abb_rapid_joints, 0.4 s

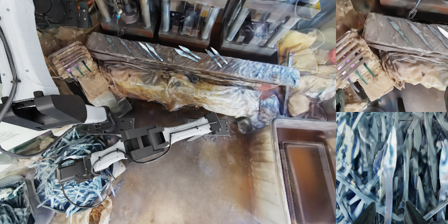R joints 109 161 124 -16 2 2, -207 386 426, -17 59 -79, 96 28 1, 29. L joints 13 76 99 -83 5 11, 273 278 831, 50 2 -87, 1 -100 -1, 98. Camera -136 -4 1216, 29 -5 -96, 0 -100 5
T_ROB_R: MoveAbsJ [109.1,161.3,124.5,-15.7,1.9,1.8], vmax, fine, tool0;
T_ROB_R: g_MoveTo 28.8;
T_ROB_L: MoveAbsJ [13.5,76.0,99.0,-83.5,5.4,11.2], vmax, fine, tool0;
T_ROB_L: g_MoveTo 98.2;

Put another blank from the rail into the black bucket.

T_ROB_R: MoveAbsJ [109.7,133.2,101.1,-21.8,1.2,1.1], vmax, fine, tool0;
T_ROB_R: g_MoveTo 32.3;
